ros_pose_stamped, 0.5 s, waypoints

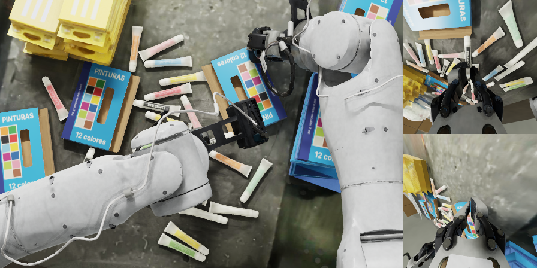R 561 -36 28, 20 55 -81, 15 -84 -53, 0. L 369 33 50, 24 -8 -97, -87 -46 -18, 5. Camera 234 4 1051, 16 2 -99, 13 -99 0
right_pose: {position: {x: 0.5614, y: -0.0355, z: 0.0282}, orientation: {x: -0.951, y: -0.042, z: -0.120, w: 0.282}}
right_gripper: {position: 0.0000}
left_pose: {position: {x: 0.3695, y: 0.0334, z: 0.0495}, orientation: {x: -0.846, y: 0.517, z: -0.127, w: 0.029}}
left_gripper: {position: 0.0046}

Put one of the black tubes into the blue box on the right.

left_pose: {position: {x: 0.3693, y: 0.0341, z: 0.0299}, orientation: {x: -0.846, y: 0.517, z: -0.127, w: 0.029}}
left_gripper: {position: 0.0026}
